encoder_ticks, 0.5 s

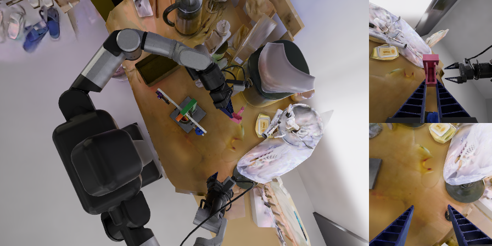R joints -46 -103 69 -122 -73 19 -70, 371 -313 154, 52 31 -79, 45 -89 -5, 68. L joints -87 50 -73 -69 -33 -43 -66, 510 -61 322, 17 -88 -44, -64 -44 63, 19. Camera 281 -58 1347, 3 5 -100, 90 -44 1
1526,874,2835,656,1219,2263,1249,68,1064,2614,1218,1264,1671,1560,1293,19

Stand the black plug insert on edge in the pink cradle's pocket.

1560,922,2878,759,1172,2237,1149,69,1064,2614,1218,1264,1671,1560,1293,0
